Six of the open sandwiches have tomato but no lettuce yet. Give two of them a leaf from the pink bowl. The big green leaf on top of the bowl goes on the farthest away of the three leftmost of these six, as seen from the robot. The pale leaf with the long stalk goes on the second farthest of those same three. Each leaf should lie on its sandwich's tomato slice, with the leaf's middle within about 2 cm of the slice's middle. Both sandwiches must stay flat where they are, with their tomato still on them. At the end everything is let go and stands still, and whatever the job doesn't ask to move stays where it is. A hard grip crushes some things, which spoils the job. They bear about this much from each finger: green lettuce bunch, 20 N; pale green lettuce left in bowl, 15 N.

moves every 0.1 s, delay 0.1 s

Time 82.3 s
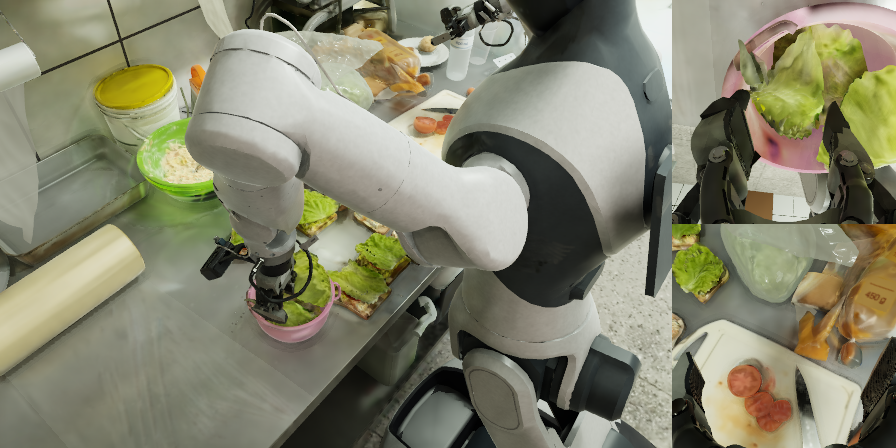C546 R559657568420554526532501595121e642668496 L475699392500600500537500593050e482567352

L500500500500500500493
L500500500500500500495
L500500500500500500495
L500494500500500500506
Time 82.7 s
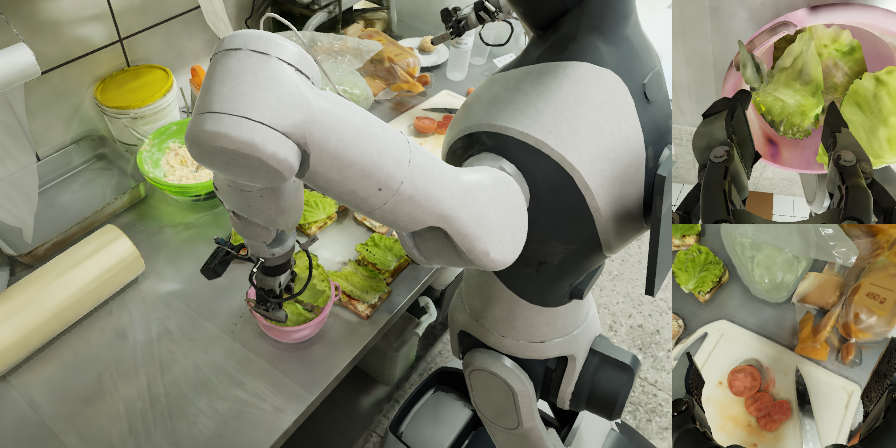C546 R559657568420554526532501595121e642668496 L475699393500600500537500593049e482567351

L500488500
L499477500
L499469499
L497464500
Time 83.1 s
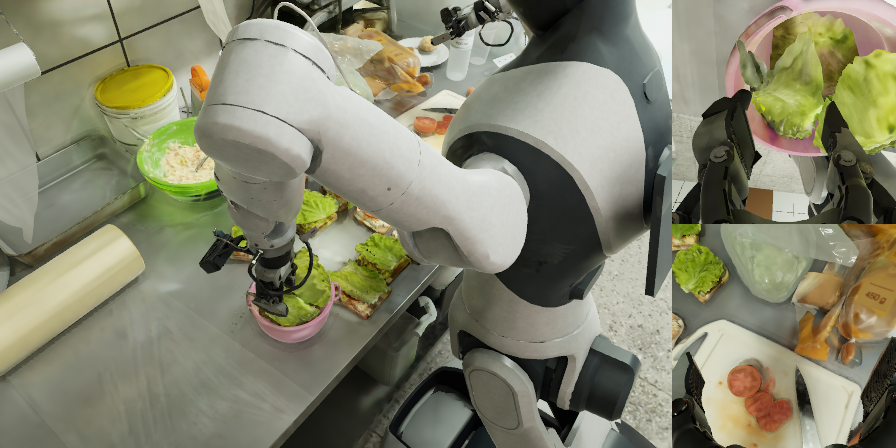C546 R559657568420554526532501595121e642668496 L475692393501600500537500593049e486563349

L497463500
L497477500
L498492500
L500500498
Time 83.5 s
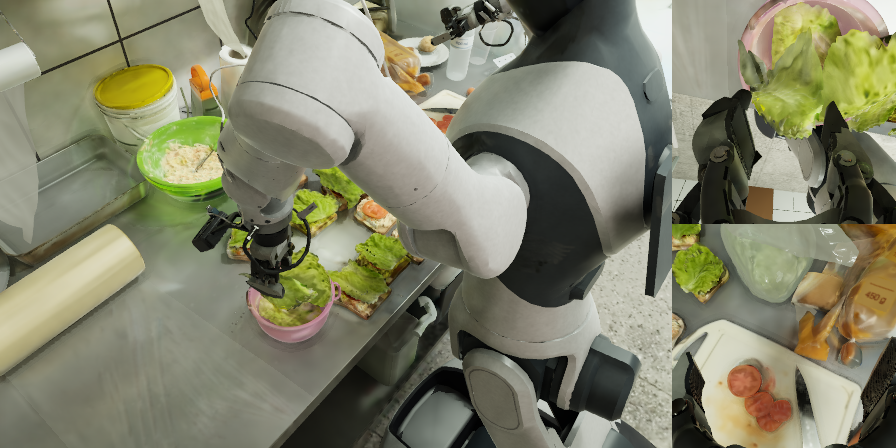C546 R559657568420554526532501595121e642668496 L475681393500600501537499593049e494557346

hold
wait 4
L508500512500507500500
L516501525500515500500
L514502520500512500500
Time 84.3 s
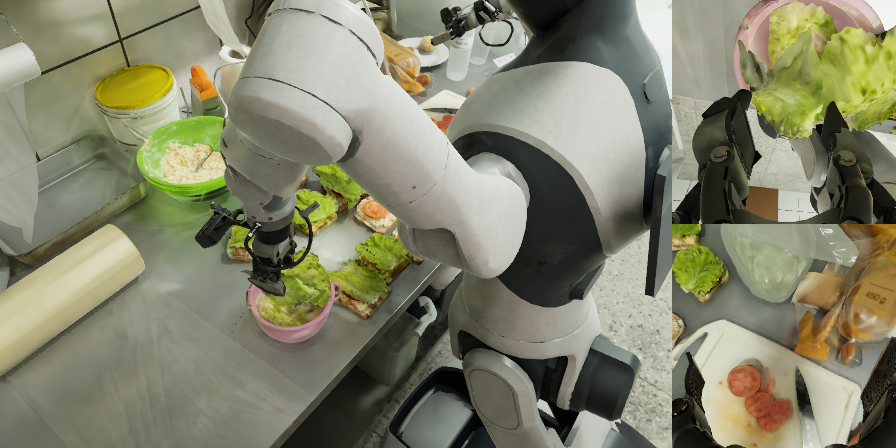C546 R559657568420554526532501595121e642668496 L476681396499600500543500590049e493557347

L515502520500512499500
L518502526500515500500
L513501520500511500500
L514502520500512500500
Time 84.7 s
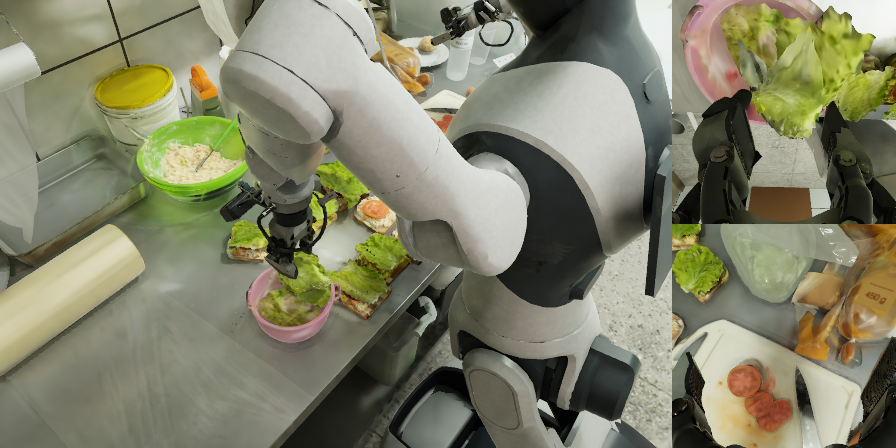C546 R559657568420554526532501595121e642668496 L482682404500600500559500581049e492557355

L517502527500515500500
L514501521500511499500
L514501520500511499500
L517502526500515500500
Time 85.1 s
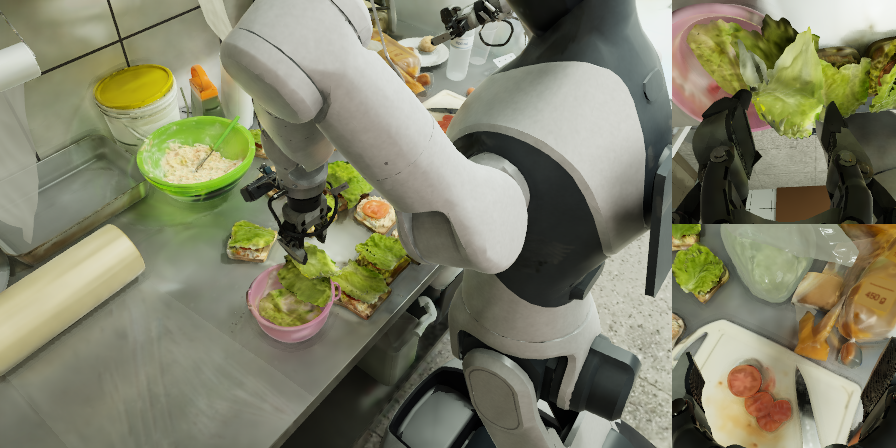C546 R559657568420554526532501595121e642668496 L488682413500600500571500570049e491557363

L513502520500512500500
L514502520500512499500
L518502527500515499500
L514501521501511500500
